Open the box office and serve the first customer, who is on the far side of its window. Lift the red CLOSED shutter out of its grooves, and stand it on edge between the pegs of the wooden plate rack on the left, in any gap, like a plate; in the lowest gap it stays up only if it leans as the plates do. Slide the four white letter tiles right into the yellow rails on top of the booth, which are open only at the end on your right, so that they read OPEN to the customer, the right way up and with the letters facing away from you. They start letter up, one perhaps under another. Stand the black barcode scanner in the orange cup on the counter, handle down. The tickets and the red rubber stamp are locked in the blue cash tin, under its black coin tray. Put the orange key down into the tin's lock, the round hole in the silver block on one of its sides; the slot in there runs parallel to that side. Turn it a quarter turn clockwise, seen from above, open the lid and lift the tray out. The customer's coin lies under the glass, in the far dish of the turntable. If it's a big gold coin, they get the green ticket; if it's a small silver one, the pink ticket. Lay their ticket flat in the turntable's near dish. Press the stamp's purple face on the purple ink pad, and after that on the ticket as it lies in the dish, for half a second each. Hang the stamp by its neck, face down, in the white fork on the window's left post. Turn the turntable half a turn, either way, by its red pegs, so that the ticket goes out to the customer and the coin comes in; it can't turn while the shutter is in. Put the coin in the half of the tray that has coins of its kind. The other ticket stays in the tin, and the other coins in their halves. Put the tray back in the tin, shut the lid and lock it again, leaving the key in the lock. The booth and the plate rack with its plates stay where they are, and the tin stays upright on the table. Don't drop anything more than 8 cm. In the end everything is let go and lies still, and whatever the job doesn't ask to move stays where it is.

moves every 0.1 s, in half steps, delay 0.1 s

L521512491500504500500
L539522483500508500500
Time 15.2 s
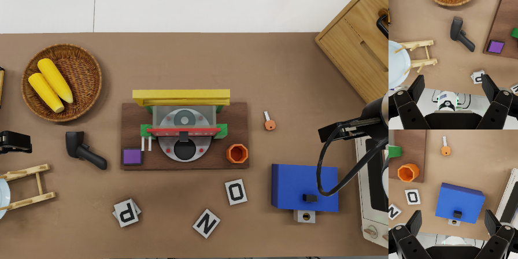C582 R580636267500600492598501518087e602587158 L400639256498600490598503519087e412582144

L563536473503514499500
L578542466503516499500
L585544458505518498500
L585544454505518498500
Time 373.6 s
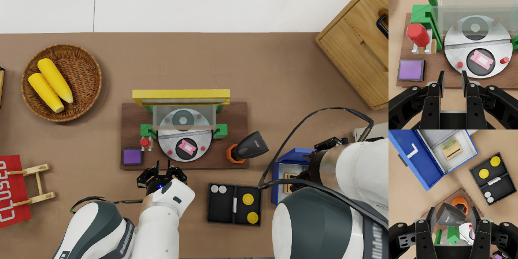C582 R561645249499600500442499419052e550604134 L477691252492582557600507504029e427582131

L529544518504504489500
L531536517501504489500
L530530516500506488500
L529528514499506490500
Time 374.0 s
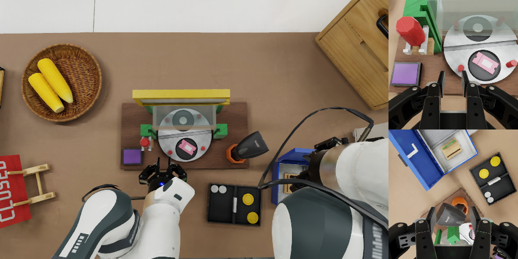C582 R561645249499600500442499419052e550604134 L477697255492580560600506505029e426583139

L525528512498506492500
L526528510498504492500
L525526509499504493500
L523524508499504493500
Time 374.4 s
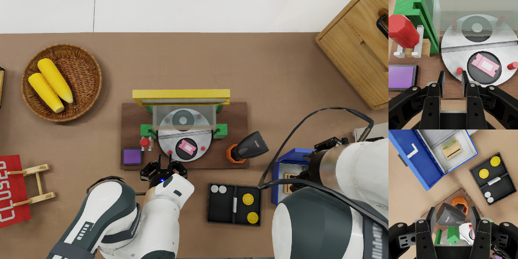C582 R561645249499600500442499419052e550604134 L477700256494580559600505504029e424583144

L522518505498502495500
L520514502
L521510500
L520508497
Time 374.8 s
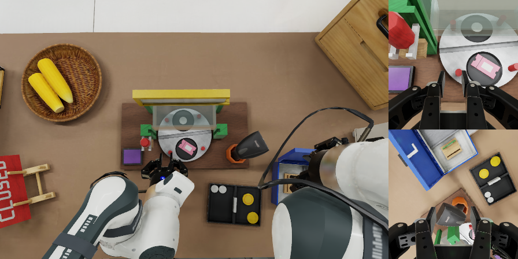C582 R561645249499600500442499419052e550604134 L478702257494580559600504504029e423584147

L520506497
L518506496
L515506497
L509506500
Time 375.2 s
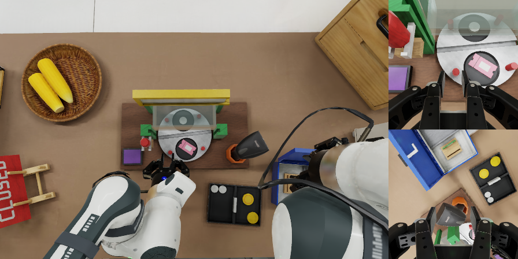C582 R561645249499600500442499419052e550604134 L480702257495580559600503503029e423584148

L504504500
hold
hold
hold
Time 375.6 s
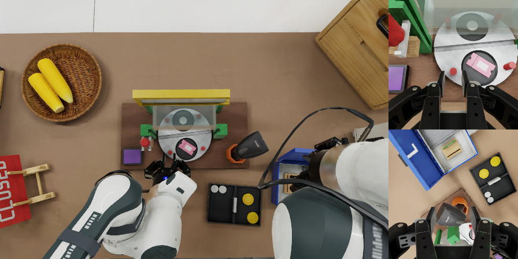C582 R561645249499600500442499419052e550604134 L480703257496581559600503503029e422584149

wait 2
L500514509
L497528517
L498540524
L499548527
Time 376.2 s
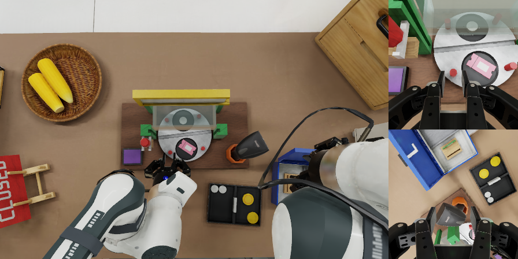C582 R561645249499600500442499419052e550604134 L480704258496580560600503502029e421585152

L500540521
L503528515
L505516507
L504508505
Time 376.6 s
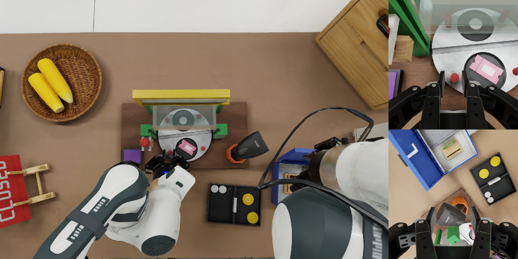C582 R561645249499600500442499419052e550604134 L480709261497581559600502502029e418587159

L522504494
L540504486
L560504478
L570504477
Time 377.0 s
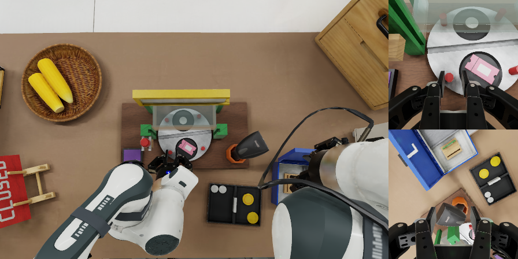C582 R561645249499600500442499419052e550604134 L483709260496580559600503503029e419588160

L583502482
L586502488
L587506500
L583508507
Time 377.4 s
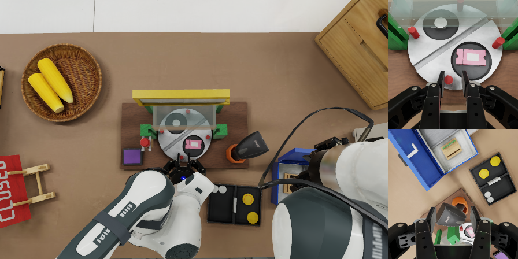C582 R561645249499600500442499419052e550604134 L494708258496579561600503502029e421589164

L577512518
L572514526
L561514529
L551514531
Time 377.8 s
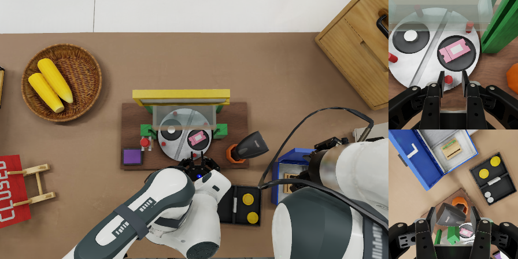C582 R561645249499600500442499419052e550604134 L503708260496579561600503503029e423592169

L536514522
L522514514
L510512506496504503500
L505508503498506503500
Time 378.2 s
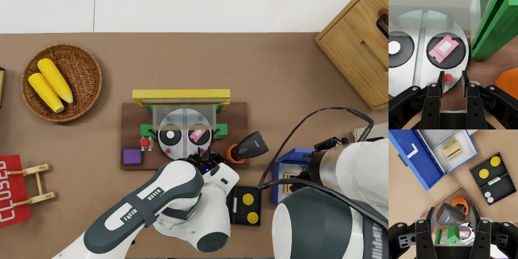C582 R561645249499600500442499419052e550604134 L508709263497580560600501505029e423596175

L501486489498506503500
L497466476500506504500
L495452468
L493440459
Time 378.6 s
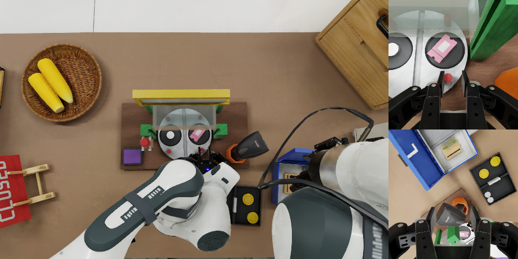C582 R561645249499600500442499419052e550604134 L509708263497580560600502503029e424595174

L489450462
L483468468
L460488473
L442500477
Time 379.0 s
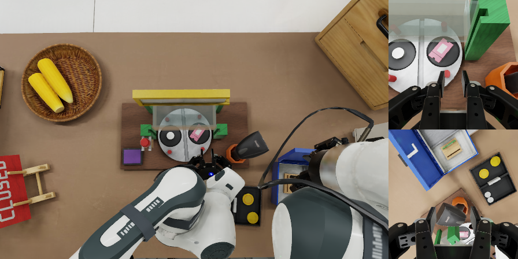C582 R561645249499600500442499419052e550604134 L510702261496579561600502503030e424592169

L417504481493500501500
L398502482
L409498482
L409496479
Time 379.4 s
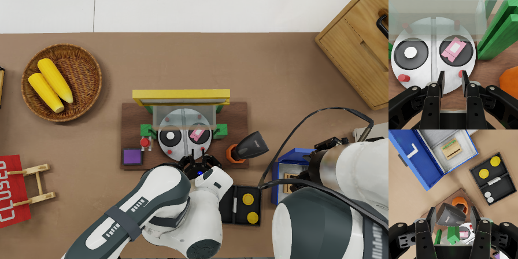C582 R561645249499600500442499419052e550604134 L501703261497580560600502503030e422590165

L414494478
L417496477
L425494479
L434496479
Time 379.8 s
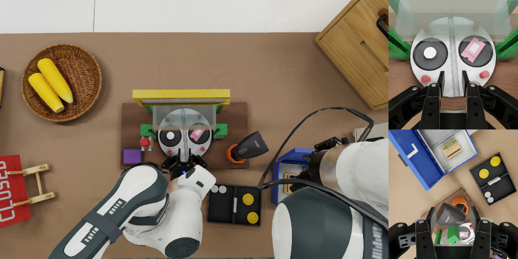C582 R561645249499600500442499419052e550604134 L490703261496580559600502503030e421587159

L444496478
L453496478
L459496479
L462496481
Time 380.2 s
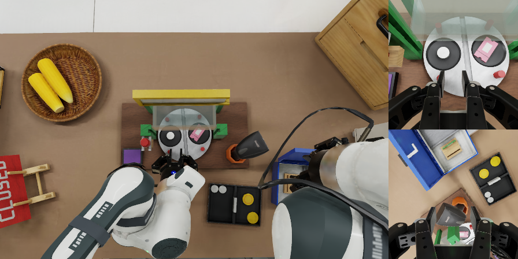C582 R561645249499600500442499419052e550604134 L485703261496580559600503503030e421586156

L464496482
L464496482
L466498483
L473498483
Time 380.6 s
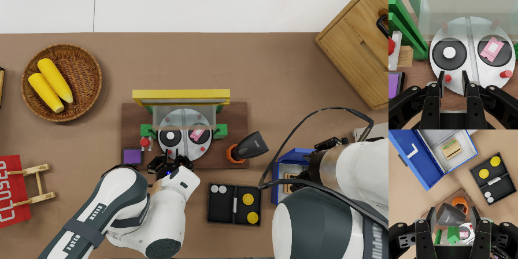C582 R561645249499600500442499419052e550604134 L482703261496580559600503503030e421585154

L477498483
L483498481
L485496482
L486496483
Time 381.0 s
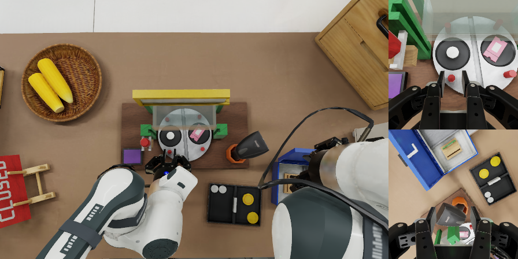C582 R561645249499600500442499419052e550604134 L480703261496580560600503503030e421585153

L486496483
L484496487
L489498491
L494498494
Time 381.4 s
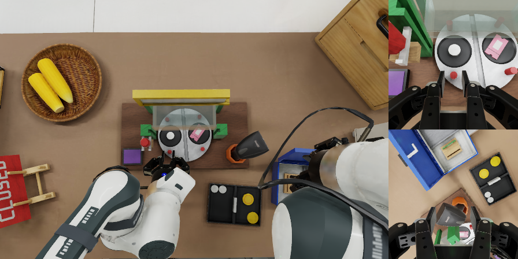C582 R561645249499600500442499419052e550604134 L479702259496581559600503503030e422584151

hold
hold
L503502502
L503504502
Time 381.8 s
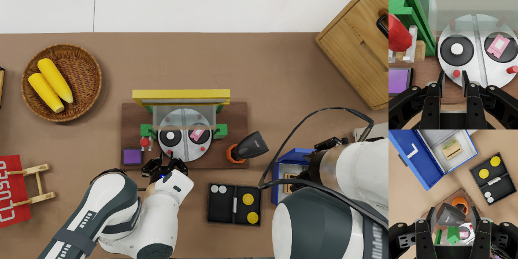C582 R561645249499600500442499419052e550604134 L478702258496581559600503503030e422584149

L503504502
L503504502
L503504502
L503504502
L503504502
L503504502
L503502502
L503502502
L503500502
L503498504
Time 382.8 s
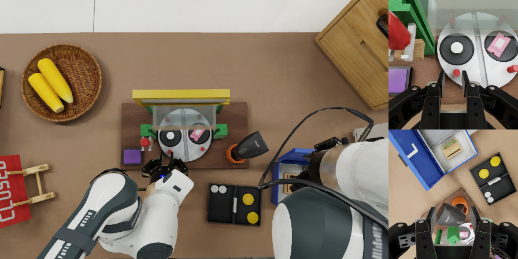C582 R561645249499600500442499419052e550604134 L478703258496581559600503503030e422584149

L503496504
L503496504
L503498504
hold
hold
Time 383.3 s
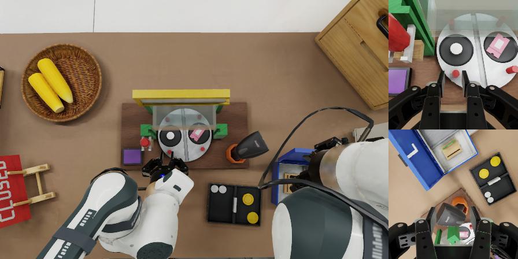C582 R561645249499600500442499419052e550604134 L479702259497581559600502503030e422584150

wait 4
L501514507
L504530514
L504540518
L504548521
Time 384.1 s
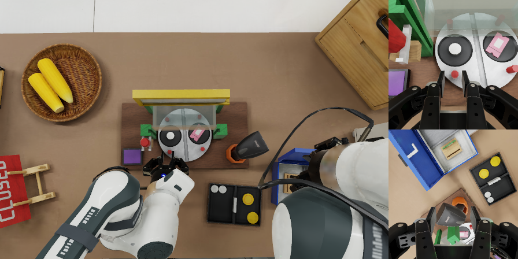C582 R561645249499600500442499419052e550604134 L479704259497581559600503501029e421585152

L504538518
L504524514
L503510511
L501502507
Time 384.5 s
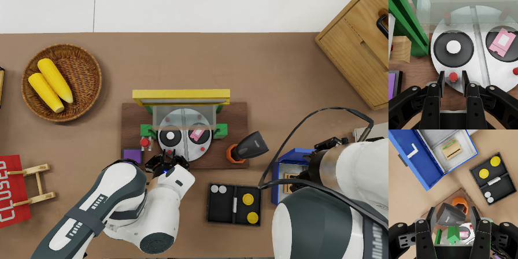C582 R561645249499600500442499419052e550604134 L480710261498582558600503500029e419587159

L518498496504496500500
L536498488504496500500
L556498481
L567500478
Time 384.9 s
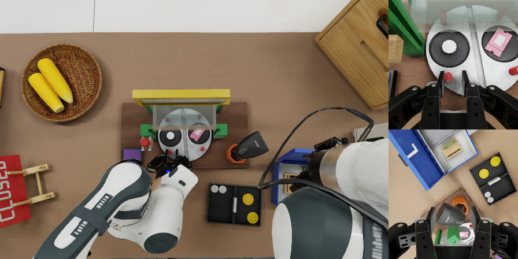C582 R561645249499600500442499419052e550604134 L483710260497581559600503501030e419588161

L580498483
L584500489
L582500500
L579504510
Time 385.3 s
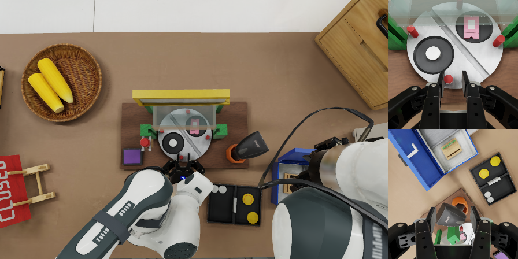C582 R561645249499600500442499419052e550604134 L493709257497580560600504501030e422589162

L573506520
L568508526
L558508528
L550508530
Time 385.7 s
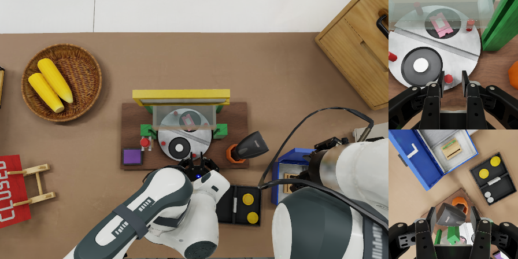C582 R561645249499600500442499419052e550604134 L503709259497580560600503501030e423592168

L533508523
L519506515
L510504508
L504502505
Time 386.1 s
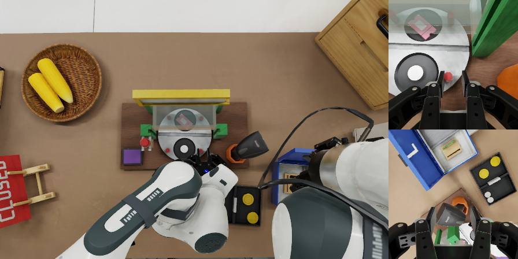C582 R561645249499600500442499419052e550604134 L508710262497581559600501503030e424595173

L500480491
L496460479
L493446471
L491436463
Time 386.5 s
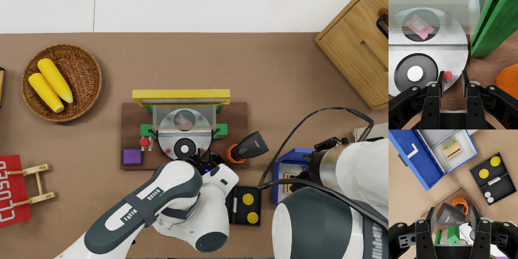C582 R561645249499600500442499419052e550604134 L508709262497581559600502502030e424595173

L487446465
L480464470
L475482475
L475494479
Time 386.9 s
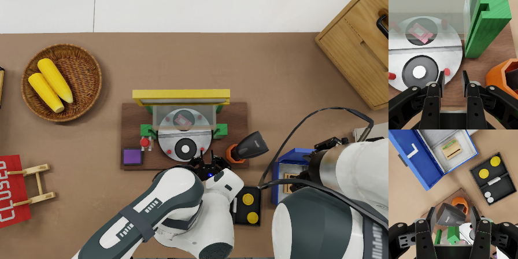C582 R561645249499600500442499419052e550604134 L510702260497580560600502502030e425592168

L477498483
L480498482
L485496485
L490494490
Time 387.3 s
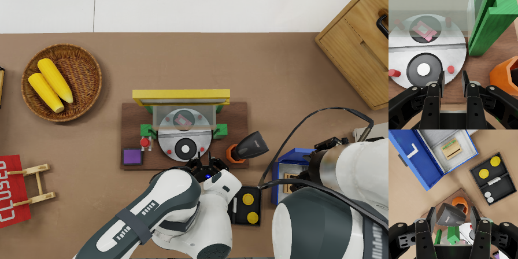C582 R561645249499600500442499419052e550604134 L507703258497581559600503502030e424591166

L495494493
L499496497
hold
L503502502
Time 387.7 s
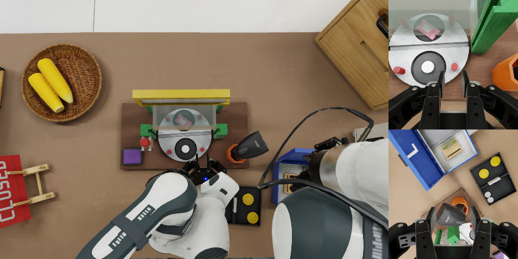C582 R561645249499600500442499419052e550604134 L506701257496580559600503502030e424590164

L503504502
L503504502
L503504502
L503504502
L503504502
L503504502
L503504502
L503504502
L503502502
L503502502
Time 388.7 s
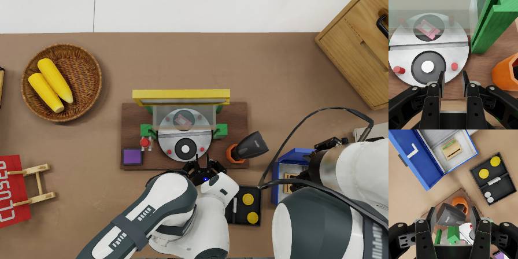C582 R561645249499600500442499419052e550604134 L506702257497581559600503502030e424590164

L503500504
L503498504
L503498504
L503496504
L503498504
hold
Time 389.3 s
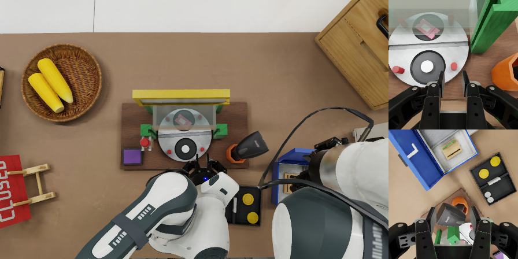C582 R561645249499600500442499419052e550604134 L507702257497581559600502502030e424590164

hold
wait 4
L490494506488498500500
L479490509475496500500
L469484515462496499500
